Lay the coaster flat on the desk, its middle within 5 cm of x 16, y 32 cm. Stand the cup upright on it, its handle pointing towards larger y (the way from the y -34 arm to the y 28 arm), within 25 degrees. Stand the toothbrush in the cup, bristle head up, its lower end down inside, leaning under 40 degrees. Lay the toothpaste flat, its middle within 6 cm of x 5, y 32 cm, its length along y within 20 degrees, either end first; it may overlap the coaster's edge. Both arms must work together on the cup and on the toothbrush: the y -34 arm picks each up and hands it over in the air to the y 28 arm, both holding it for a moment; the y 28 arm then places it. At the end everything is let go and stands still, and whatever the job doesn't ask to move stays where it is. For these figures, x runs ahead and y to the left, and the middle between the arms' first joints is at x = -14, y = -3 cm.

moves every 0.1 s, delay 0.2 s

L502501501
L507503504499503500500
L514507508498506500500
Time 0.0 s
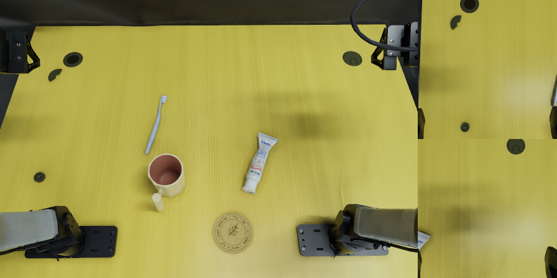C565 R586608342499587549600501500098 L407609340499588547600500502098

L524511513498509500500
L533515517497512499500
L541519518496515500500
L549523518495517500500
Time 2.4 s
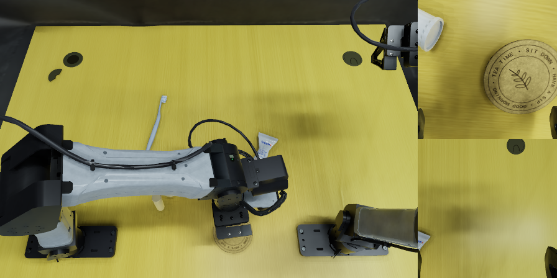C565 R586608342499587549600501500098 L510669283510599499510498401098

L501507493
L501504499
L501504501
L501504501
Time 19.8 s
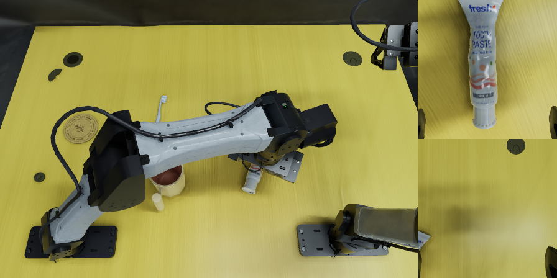C565 R586608342499587549600501500098 L529662311505599515592501461097

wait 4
L498501499
hold
hold
L499501499
hold
hold
hold
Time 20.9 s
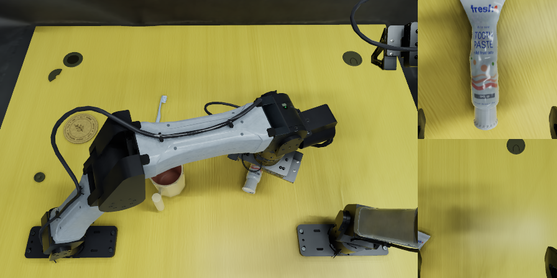C565 R586608342499587549600501500098 L528662311505599515592501461097

L499505501500500500495
L499510501500500500495
L500518502500500500491
L502522503500500499491
L501525504500500499491
L500527505500500500491
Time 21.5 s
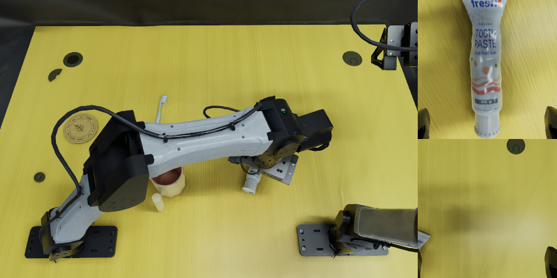C565 R586608342499587549600501500098 L528667311504599515592502461088

L500527506500500500491
L500527507500500500491
L499524506499500501491
L498519505499501502491
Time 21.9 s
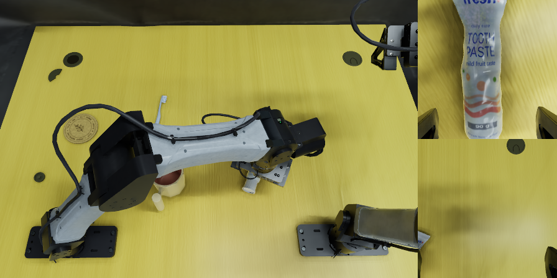C565 R586608342499587549600501500098 L529676312506599516592500462073

L499512504500501501492
L500507504
L500505503500501500491
L501504504500501500491
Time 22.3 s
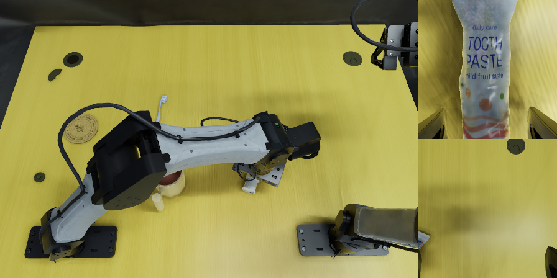C565 R586608342499587549600501500098 L528680312505599515592502462062

L501504503500501500491
L501503504500501500491
L501503503500501500491
L500503502500500500491
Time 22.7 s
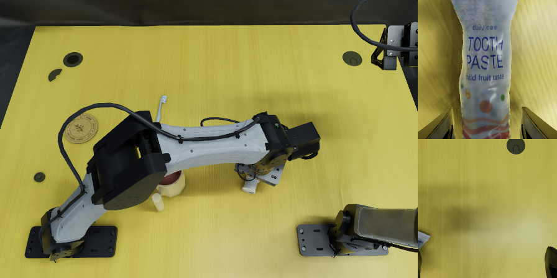C565 R586608342499587549600501500098 L528680313505599515592501462048

L501501501500500500491
L500500500500500500491
L500500500500500500491
L500499500500500500491
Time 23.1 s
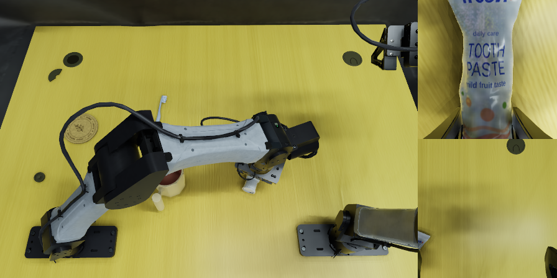C565 R586608342499587549600501500098 L528681313505599515592502461035

L500499500500500500491
L500499500500500500491
L500499500500500500491
L500499500500500500491
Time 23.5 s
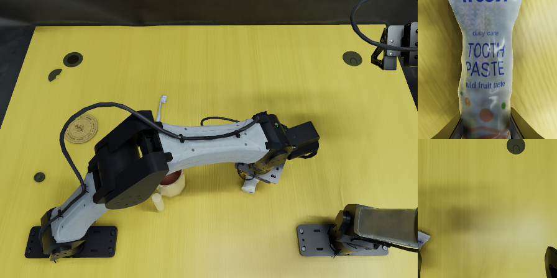C565 R586608342499587549600501500098 L528681313505599515592502461030

L500500500500500500495
L500500500500500500495
L496487498500500500495
L491474496500500500506
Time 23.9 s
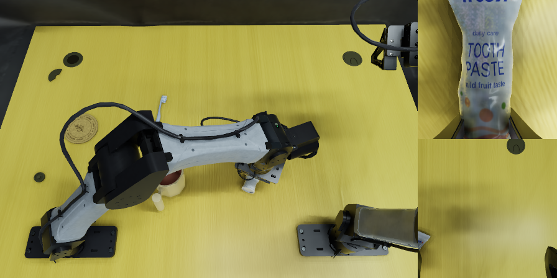C565 R586608342499587549600501500098 L528681313505599515592502461029

L488462495
L490451495501500496500
L499453498502500493500
L503462500502500492500
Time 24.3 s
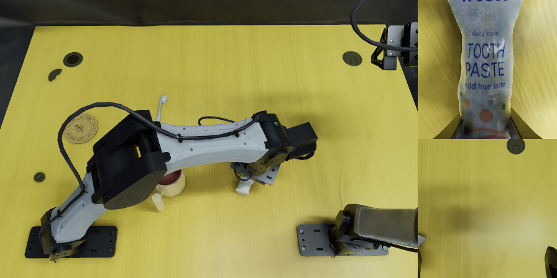C565 R586608342499587549600501500098 L524679312499599513592506461029

L505474500502500494500
L505479500501500495500
L505479501501500494500
L506479501502500494500
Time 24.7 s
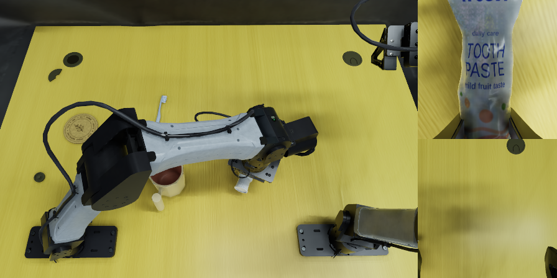C565 R586608342499587549600501500098 L523674311500599514592505461029

L506479501502500494500
L505483501501500495500
L504491500
L502497500
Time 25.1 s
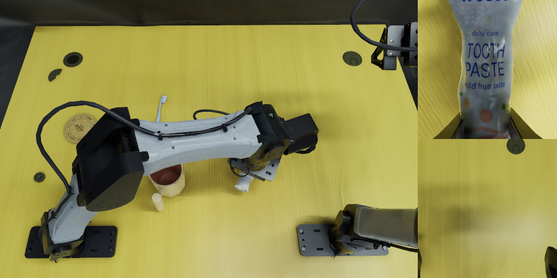C565 R586608342499587549600501500098 L523669312504599515592502461029

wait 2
R497502498 L498500503500498500500
R493503496 L495501506500496500500
R485507490501500500493 L488501514500491500500
R478508486502500500493 L481501520500487501500
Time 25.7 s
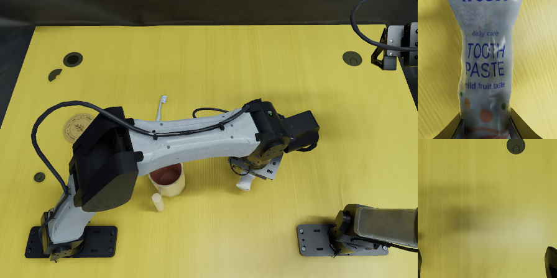C565 R586609341499588548600501500098 L523668312505599515592501462029

R474509482503501500492 L474502523500483501500
R474510482503502500495 L469506523499482502500
R475512482502504501492 L467509522499481502500
R477512483502505501494 L468510522500481502500
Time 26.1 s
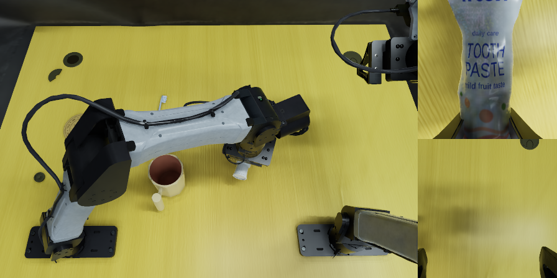C565 R576612336497587550600501505087 L518666320504599516597500475029

R478512483502505501492 L467509520500480502500
R478512483502506500494 L467509519500480503500
R478512484502506500492 L465508518500480503500
R479512485503507501495 L464509518500480503500
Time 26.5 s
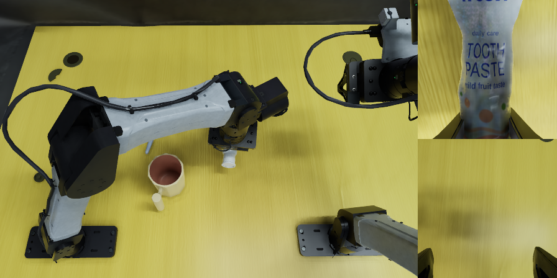C565 R568616331496586550600501507078 L511667326502599516600499491029

R480512485504507501493 L462509516500480503500
R480511485504507501495 L462509515501479503500
R480511486504507501494 L461509513501479503500
R480511487505508501500 L461509512501479503500
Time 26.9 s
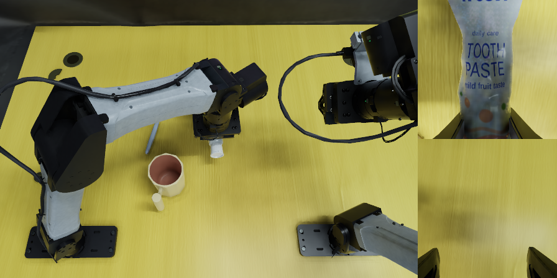C565 R558621324495586551600500510069 L501667332499599515599500511029

R480511487506508501494 L460509510500480503500
R481510488507508502500 L459509509500480504500
R481510489507508502495 L459510507500480504500
R481510489508508503500 L458510505500480504500
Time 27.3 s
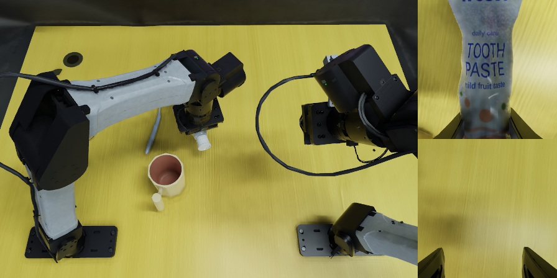C565 R548626317495585553599499512060 L489667337496599514594499534029

R479510489508508503500 L458510502500480504500
R479511490508507503500 L458510501500481504500
R478510490509507503495 L458510500501481504500
R478511490509506503495 L457511498500481504500
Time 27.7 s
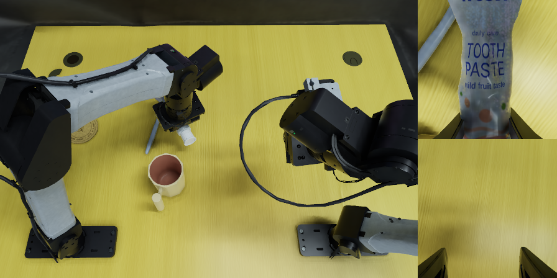C565 R541629312493582556599500513057 L479667339493599513587500549029

R477511490510506503500 L457511496500480504500
R476511490510505503500 L457511495499480504500
R476510490510505504500 L458511493499480504500
R476509490511504505500 L458511492499480504500
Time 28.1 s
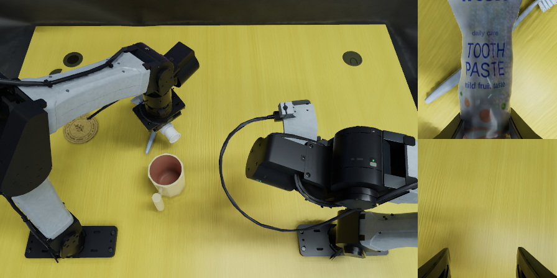C565 R532635307493579561599498514053 L467667340491599512576499565029

R476509489511503505500 L459511489499480504500
R476510489511503504500 L459511488499480504500
R475510489512502504500 L460511486499480504500
R474510489512502504500 L460511484499480504500
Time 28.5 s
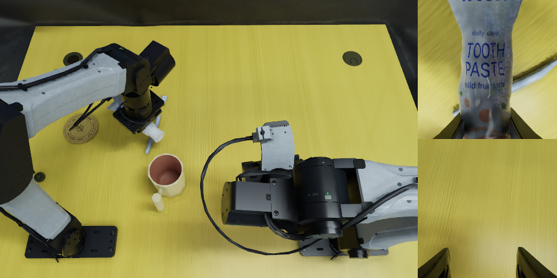C565 R523639301491574566599498515053 L456667338489599510561499579029

R474509489512501505500 L461511481498480504500
R474508489512501505500 L462511479498480504500
R473506488512500506500 L463512476497481504500
R471505487512500506500 L464512473497481504500
